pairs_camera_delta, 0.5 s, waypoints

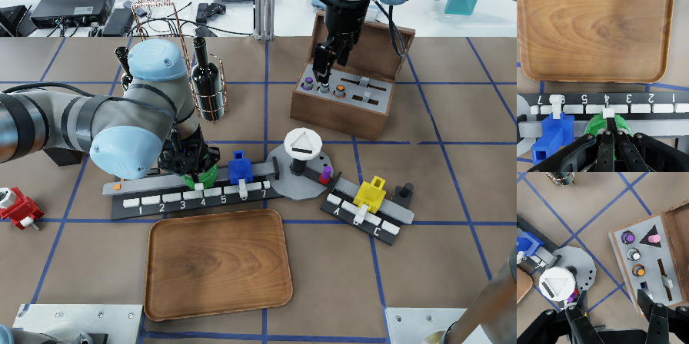R 164 -222 701, 2 54 84, 64 -65 41, 72. L -140 11 708, 1 54 84, -99 13 -8, 1. Camera 702, -1 -54 -84

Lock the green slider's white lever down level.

R: position x=+0 y=+0 z=+0 grip=-1 | L: position x=+6 y=+26 z=+3 rotation rx=-0.2 ry=+0.0 rz=+0.0 grip=-1
